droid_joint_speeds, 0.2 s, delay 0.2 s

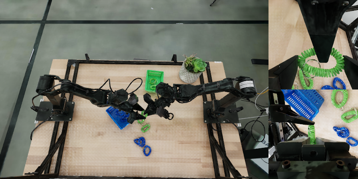R joints -4 87 52 -4 -26 -70, -45 -44 148, -38 71 -59, -35 -70 -62, 9. L joints 0 99 52 21 12 -29, -46 -27 144, -23 -87 -44, -85 -4 52, 56. Camera -308 18 1030, 42 1 -91, 2 -100 0

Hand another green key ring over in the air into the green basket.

[0.00, 0.00, 0.00, 0.00, 0.00, 0.00, 1.00, 0.00, 0.00, 0.00, 0.00, 0.00, 0.00, 0.73]
